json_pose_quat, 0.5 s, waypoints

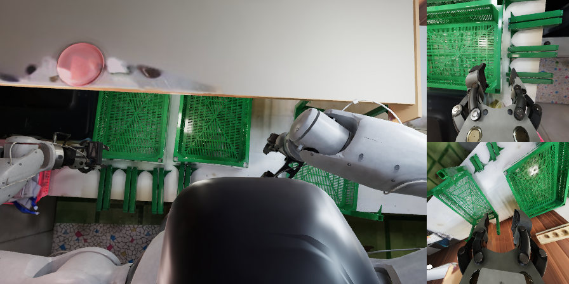R 292 -143 322, 1 10 -100, 52 85 9, 51. L 273 403 134, 12 -59 -80, -99 -2 -13, 49. Camera 181 28 1072, 17 1 -99, 5 -100 0
{"right": {"position": [0.292, -0.143, 0.322], "rotation": [0.007, -0.271, -0.961, -0.048], "gripper": 0.051}, "left": {"position": [0.273, 0.403, 0.134], "rotation": [0.174, 0.664, -0.677, 0.267], "gripper": 0.049}}

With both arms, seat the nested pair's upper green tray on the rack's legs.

{"right": {"position": [0.293, -0.137, 0.322], "rotation": [-0.002, -0.238, -0.971, -0.037], "gripper": 0.050}, "left": {"position": [0.273, 0.403, 0.128], "rotation": [0.176, 0.651, -0.691, 0.261], "gripper": 0.048}}
